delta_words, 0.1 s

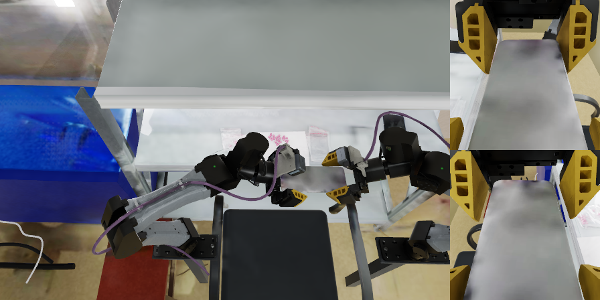R 242 776 360, -89 45 2, 3 1 100, 78. L 171 778 361, 93 37 -2, -2 -1 -100, 93. Camera 993, -3 86 50, 100 3 0

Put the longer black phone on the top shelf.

R right 0 tipaway 0 close 41 L right 1 up 1 tipaway 0 close 4
